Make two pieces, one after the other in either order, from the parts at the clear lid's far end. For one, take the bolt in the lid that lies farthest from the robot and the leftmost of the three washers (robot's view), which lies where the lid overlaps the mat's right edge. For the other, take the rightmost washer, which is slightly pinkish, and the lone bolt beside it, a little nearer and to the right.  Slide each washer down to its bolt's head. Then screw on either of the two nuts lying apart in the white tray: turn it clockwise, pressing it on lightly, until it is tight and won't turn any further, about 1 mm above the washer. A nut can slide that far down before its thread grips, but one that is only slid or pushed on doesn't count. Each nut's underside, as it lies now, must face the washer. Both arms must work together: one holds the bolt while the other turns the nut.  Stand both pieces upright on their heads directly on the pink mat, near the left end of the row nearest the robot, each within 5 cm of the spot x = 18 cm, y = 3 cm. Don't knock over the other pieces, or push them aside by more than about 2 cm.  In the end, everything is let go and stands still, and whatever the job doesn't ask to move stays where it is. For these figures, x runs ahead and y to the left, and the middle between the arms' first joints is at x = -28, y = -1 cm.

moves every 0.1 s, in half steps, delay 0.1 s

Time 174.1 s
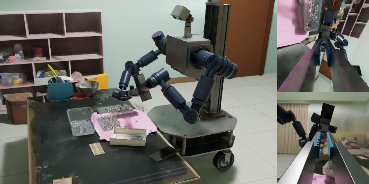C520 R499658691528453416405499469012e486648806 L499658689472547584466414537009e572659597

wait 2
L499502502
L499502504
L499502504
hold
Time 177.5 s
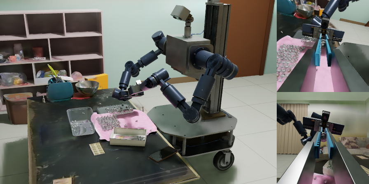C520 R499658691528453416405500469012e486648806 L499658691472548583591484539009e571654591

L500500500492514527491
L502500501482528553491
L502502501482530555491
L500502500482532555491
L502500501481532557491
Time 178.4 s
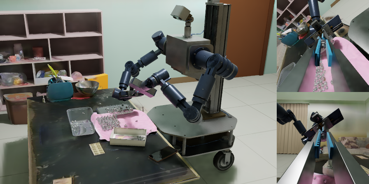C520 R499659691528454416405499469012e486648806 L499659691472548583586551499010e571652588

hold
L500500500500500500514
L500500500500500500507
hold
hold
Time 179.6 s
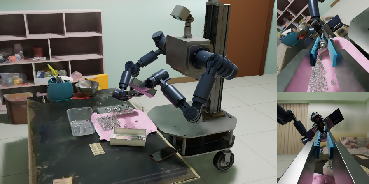C520 R499658691528454416405500469012e486648806 L500659691473547584586551499019e571652588

hold
L500500500512480468500
L500500500523462434500
L503502499525460428500
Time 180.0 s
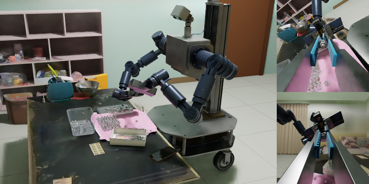C520 R499658691528454416405500469012e486648806 L499659691472547584593534512019e571653589

L503502499525460428500
L502500501523460427500
L502500501523460427500
L502500501513478460500
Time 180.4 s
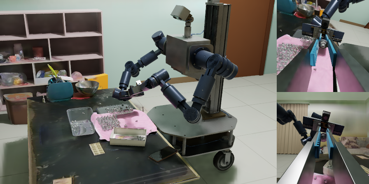C520 R499658691528454416405500469012e486648806 L499659691472547584582467546019e572655591

L500502500502496494500
hold
hold
L500500500500500500487
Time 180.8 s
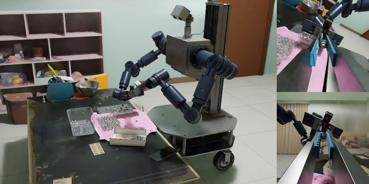C520 R499658691528454416405500469012e486648806 L499659691472547584581464547019e572655591

L502500501500500500487
L500500500500500500488
L500500500500500500488
L500500500500500500488
L500500500489518530490
L500500500480534561490
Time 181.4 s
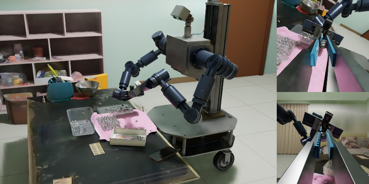C520 R499658691528454416405500469012e486648806 L499659691472547584584470545018e572655591

L498502499479538567490
L496502499477538566490
L498500499477536566490
L498498499477536566490
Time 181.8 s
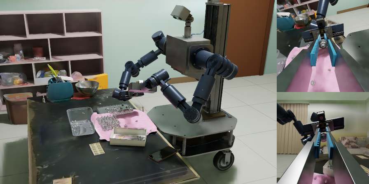C520 R499659691528454416405500469012e486648806 L499659691472547584595524518018e571653589

L496500499477538566490
L498500499477538566490
L497498501477536566490
L497498501479536567490
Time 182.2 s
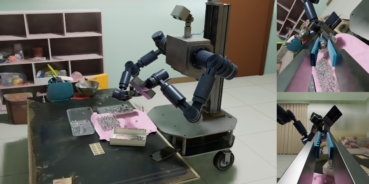C520 R499659691527454416405500469012e486648806 L499659691472547584570570484018e571651588

L498500499489520536490
L498500499498504506490
hold
hold
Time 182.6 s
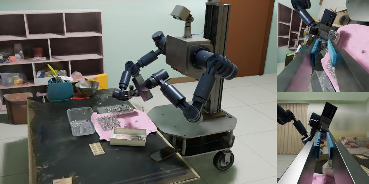C520 R499659691527454416405500469012e486648806 L499659691473547584549582470018e571651587

hold
hold
L500500500500498500514
hold
L498500499500500500495
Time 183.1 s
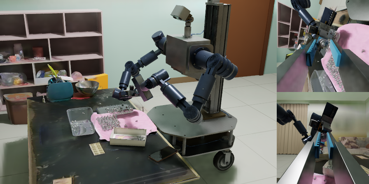C520 R499658691528453416405500469012e486648806 L499659691472547584549582470029e571651587

L500498500500500500490
hold
hold
hold
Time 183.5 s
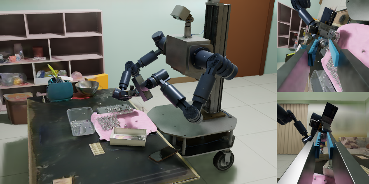C520 R499658691528453416405500469012e486648806 L499659691472547584549582470023e571651587

hold
L501500498
L501498496
L501498496
L500498496
L500498496
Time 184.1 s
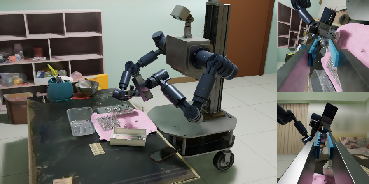C520 R499658691528453416405500469012e486648806 L499659690472547584549582470023e571650587

L501498496
L501498496e502508505
L501498496e502510507
L503500499510484472500
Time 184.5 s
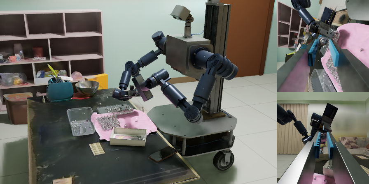C520 R499658691528453416405500469012e486648806 L499658689472548583550582470023e571651587

L500500500518470445500
L500500500520468439500
L502500501520466439500
L502500501520466441500
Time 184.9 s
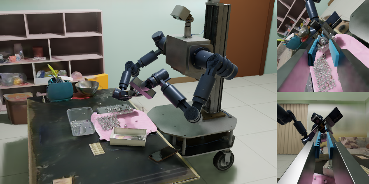C520 R499658691528453416405500469012e486648806 L499658689472547584582557495023e571652588

L500500500520466441500
L500500500510482467500
hold
hold
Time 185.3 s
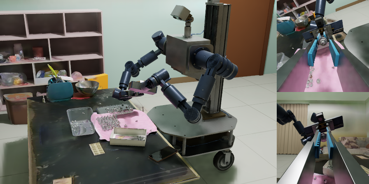C520 R499658691528453416405500469012e486648806 L500659689472548583595527516023e572653589

hold
L500500500500500500491
L500500500500500500491
hold
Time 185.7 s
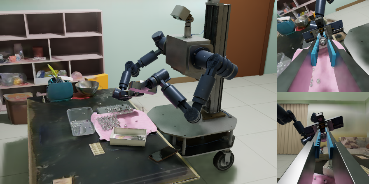C520 R499658691528453416405500469012e486648806 L500659689472548583595527516016e572653589

hold
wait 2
L500502500502496494500
L499502502504494489500
L499502504505494487500
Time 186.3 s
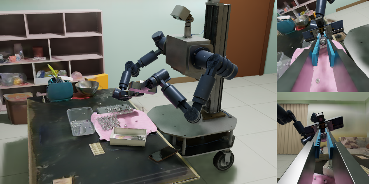C520 R499658691528453416405500469012e486648806 L499659689472548583595524518015e572654589

L499502504505492487500
L499502504504492489500
L500502504504494489500
L501502503503498493500
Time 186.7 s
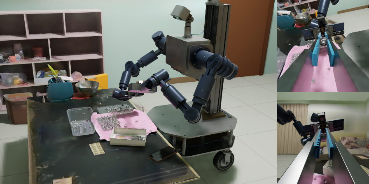C520 R499658691528453416405500469012e486648806 L499659690472547584596514524015e572654590

hold
hold
hold
hold
L498500499500500500491
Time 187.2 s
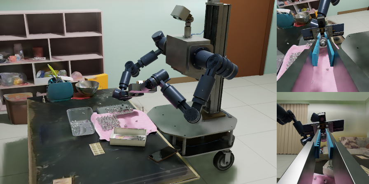C520 R499658691528453416405500469012e486648806 L499659690473547584596512525015e572654591

L500500500500500500491
hold
hold
hold
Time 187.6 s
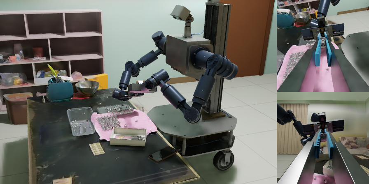C520 R499658691528453416405500469012e486648806 L499659690473547584596512525010e572654590

L497500501488516532491
L497500501478534564491
L498498499476540570491
L498498499477540568490
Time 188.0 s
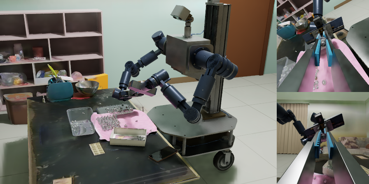C520 R499658691528454416405499469012e486648806 L499659690472548583590544505010e572654590

L497498501479538569490
L497498501478538571490
L500500500476540570491
L500500500477538568491
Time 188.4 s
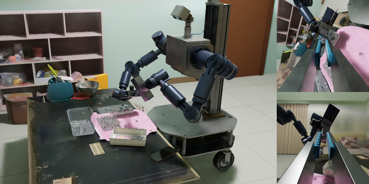C520 R499658691528453416405500469012e486648806 L499659690472547584550582470010e571652588

L499498502488520538491
L499500502498504506490
hold
hold
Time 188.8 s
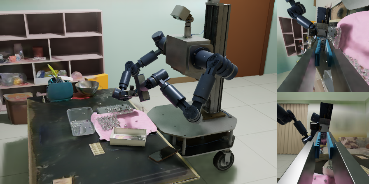C520 R499658691528454416405500469012e486648806 L499659690472547584525588459010e571651587

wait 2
L502500501505492487490
L502500501510486474490
L501498498506492485490
L501498496
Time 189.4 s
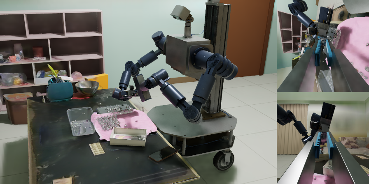C520 R499658691528453416405500469012e486648806 L499659690472547584536586464010e571651587

L500498496
L501498496
hold
L500498496
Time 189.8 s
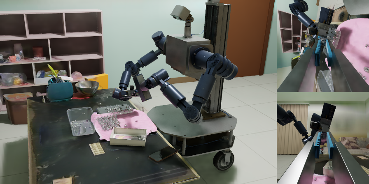C520 R499658691528453416405500469012e486648806 L499659690473547584537586464010e571651587

L501496496
L501498496e502506505
L500498496e502506505
hold
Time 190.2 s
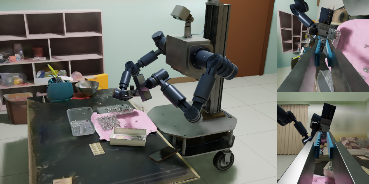C520 R500657691528453416405500468012e486648805 L500658690473547584538586465010e571651587

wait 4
L500500500
L499502502
L499502504
L499502504
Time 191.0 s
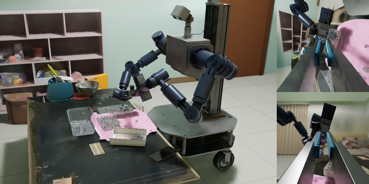C520 R500657691528453416405500468012e486648805 L499658690473547584537586464010e571652588

hold
L499502502
L497502503
L497502503
L499502504
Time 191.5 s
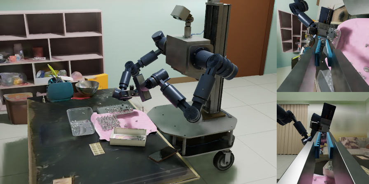C520 R499658691528453416405500469012e486648806 L499659690472547584537586464010e571652588

hold
L499500502487518534491
L499498502477538566491
L500498500475542572491
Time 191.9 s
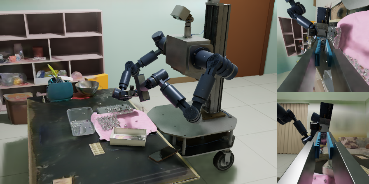C520 R499658691528454416405499469012e486648806 L499659690472547584517588456010e571652588

L500498500477540575490
L499498502487522540490e503504503
hold
hold
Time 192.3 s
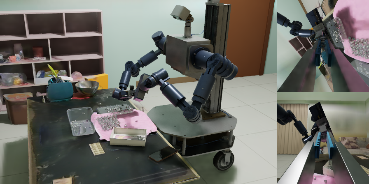C520 R499658691528453416405500469012e486648806 L499659690473548583472579446009e570650588

hold
hold
R500500500500500500515
R500500500500500500515
R500500500500500500506
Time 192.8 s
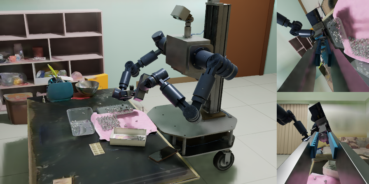C520 R499658691528453416405500469023e486648806 L499659691473548584472579446009e570651588

hold
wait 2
R497494509
R494486517
R492484521
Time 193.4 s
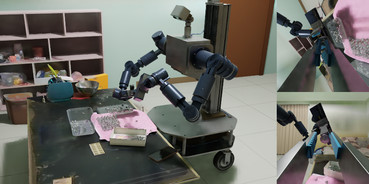C520 R500657692528453416405500468026e485647807 L499658691473547584472579446009e570651588

R492484521
R492484521
R494488517
R492486516
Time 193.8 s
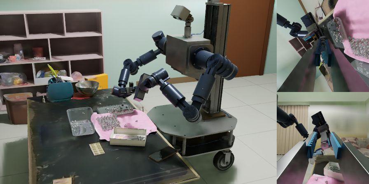C520 R498653696528453416405500468026e482645813 L499658691473547584472579446009e570651588

R494480517e497500531
R494480517e498500533
R493482519
R494480517
